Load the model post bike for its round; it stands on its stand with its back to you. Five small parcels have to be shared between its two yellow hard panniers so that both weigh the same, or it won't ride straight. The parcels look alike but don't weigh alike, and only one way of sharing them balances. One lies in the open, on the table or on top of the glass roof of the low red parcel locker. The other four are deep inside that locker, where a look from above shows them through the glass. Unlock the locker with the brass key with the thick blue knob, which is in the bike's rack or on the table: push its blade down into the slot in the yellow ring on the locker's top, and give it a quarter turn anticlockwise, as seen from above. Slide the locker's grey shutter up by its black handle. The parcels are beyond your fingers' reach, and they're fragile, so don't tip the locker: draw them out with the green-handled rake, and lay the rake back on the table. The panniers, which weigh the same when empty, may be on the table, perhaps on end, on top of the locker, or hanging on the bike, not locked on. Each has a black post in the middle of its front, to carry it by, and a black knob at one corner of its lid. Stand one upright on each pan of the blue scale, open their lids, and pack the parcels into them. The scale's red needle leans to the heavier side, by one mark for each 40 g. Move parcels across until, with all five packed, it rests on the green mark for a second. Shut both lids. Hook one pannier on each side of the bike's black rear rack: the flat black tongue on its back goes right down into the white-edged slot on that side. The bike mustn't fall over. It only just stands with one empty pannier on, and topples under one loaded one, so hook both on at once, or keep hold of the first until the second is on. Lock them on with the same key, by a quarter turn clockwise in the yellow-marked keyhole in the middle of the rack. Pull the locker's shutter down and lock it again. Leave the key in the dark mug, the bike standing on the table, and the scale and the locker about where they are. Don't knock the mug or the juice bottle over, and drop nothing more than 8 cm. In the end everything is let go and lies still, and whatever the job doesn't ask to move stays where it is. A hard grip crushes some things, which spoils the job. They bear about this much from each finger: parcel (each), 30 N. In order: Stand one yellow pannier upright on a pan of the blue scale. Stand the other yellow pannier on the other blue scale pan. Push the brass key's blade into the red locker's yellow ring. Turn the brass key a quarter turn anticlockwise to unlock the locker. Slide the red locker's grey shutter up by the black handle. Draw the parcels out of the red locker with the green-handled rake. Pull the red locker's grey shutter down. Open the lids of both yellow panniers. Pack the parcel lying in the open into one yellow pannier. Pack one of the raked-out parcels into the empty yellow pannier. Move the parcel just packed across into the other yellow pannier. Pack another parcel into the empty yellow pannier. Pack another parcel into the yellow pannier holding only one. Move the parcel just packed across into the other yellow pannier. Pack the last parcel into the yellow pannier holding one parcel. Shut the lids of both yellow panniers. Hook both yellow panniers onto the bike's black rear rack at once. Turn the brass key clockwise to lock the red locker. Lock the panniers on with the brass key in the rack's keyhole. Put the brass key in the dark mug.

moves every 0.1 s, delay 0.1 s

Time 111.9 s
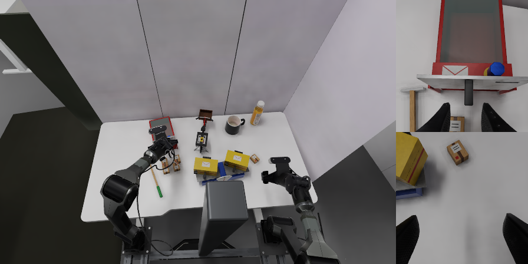C557 R584728339496586551600502506082 L453735384483583553596502528029

L500514513
L500513513
L500509509
L500505506
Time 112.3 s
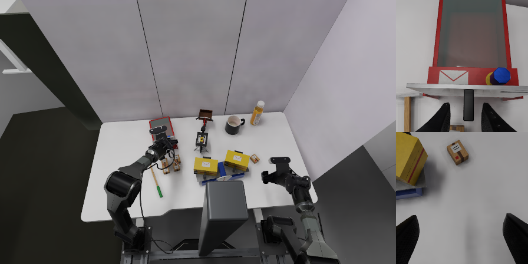C557 R584728339496586551600502506082 L452739388483583553596502528029

L501501504
L501500503
L501500502
hold
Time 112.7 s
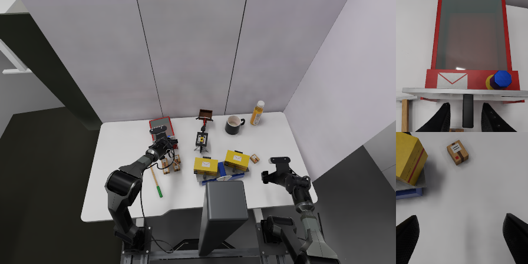C557 R584728339496586551600502506082 L453739388483582555596501528029

L500501500500500500472
L500501500500500500472
L500501499499500500486
L499500499499500500492
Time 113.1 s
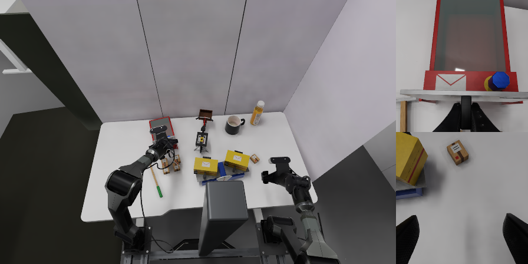C557 R584728339496586551600502506082 L453739389484582555596501527009

L499500499500500500492
L499501499500500500492
L499509500
L499517500
L500525500
L500529500
L499530500
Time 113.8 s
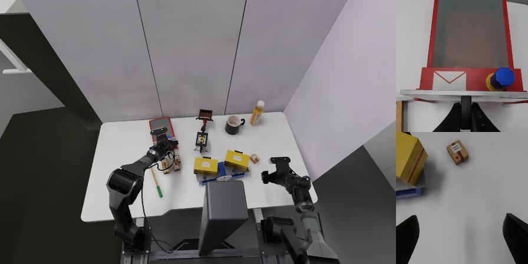C557 R584728339496586551600502506082 L453745389484582555596501527009

L499530500
L499528500
L499525500
L499516500
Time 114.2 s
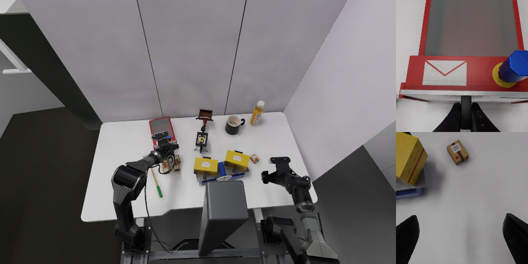C557 R584728339496586551600502506082 L453754389484582555596501527009

L499508500
L499505500
L499505500
L499505500
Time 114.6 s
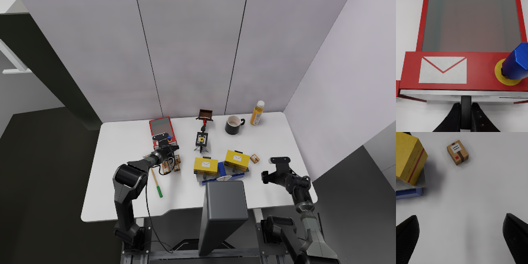C557 R584728339496586551600502506082 L453755389484582555596501527009

L499505499
L499505500
L499506500
L499505500499500500516
L499505500499500500516
L499505500499500500513
L501502499
hold
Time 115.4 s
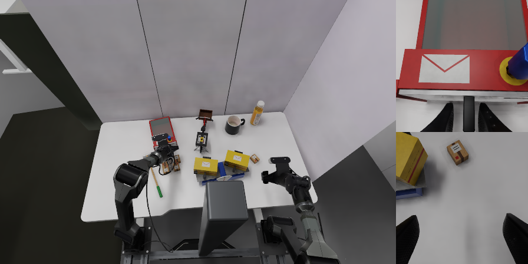C557 R584728339496586551600502506082 L452756389483582554596501528024

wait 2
L501491496
L501482492
L502476489
L503472487
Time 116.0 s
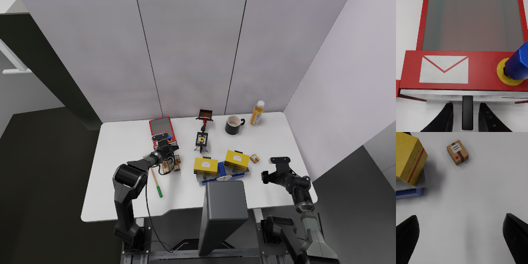C557 R584728339496586551600502506082 L453753388485582555596500528024

L502481488
L500490491
L499496493
L499497495
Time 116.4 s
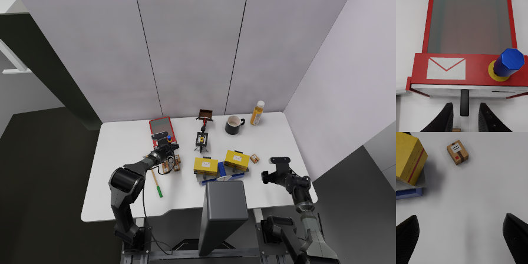C557 R584728339496586551600502506082 L454749387485582555596500528024

L500497495
L500497495
L500497496
L500498498
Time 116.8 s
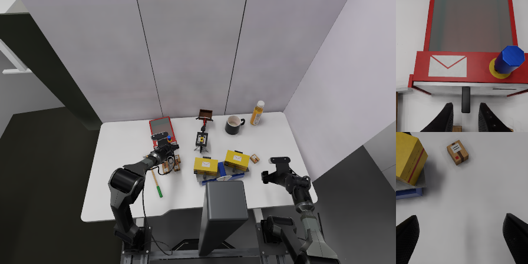C557 R584728339496586551600502506082 L454748386484582555596500528024

hold
hold
hold
hold
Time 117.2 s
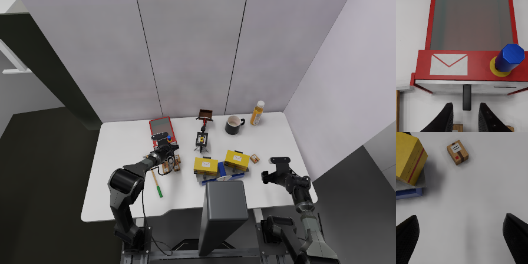C557 R584728339496586551600502506082 L453748385484582555596501528024

R488502505500502500493 L510496490499503500500
R476505509499505500493 L520492479498506500500
R477504509500506500500 L520492479498506500500
R476505511500508500489 L522492476498506499500
R472505513500508500490 L523491474498507500500
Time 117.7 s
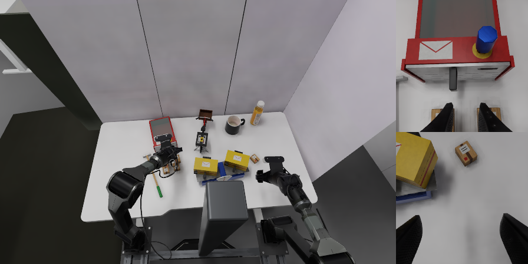C557 R577729341498586551600501501071 L460745379488583554598500521024

R466506515500510500495 L526489470497508500500
R474503513500508500500 L520492477498507500500
R475503513500508500489 L520492476498507500505
R472505512499508500489 L522491474497507500505
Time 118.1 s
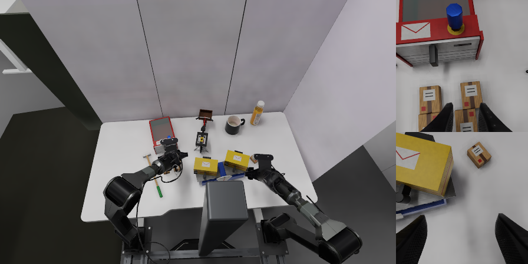C557 R567731344502587549600501493061 L468741371493584553599500513026

R466506513499509500494 L527489470497508501500
R475504510499508499500 L521492477498506500500
R475504510499508499489 L521491477498506500500
R472505511498508499490 L524489476498507500500
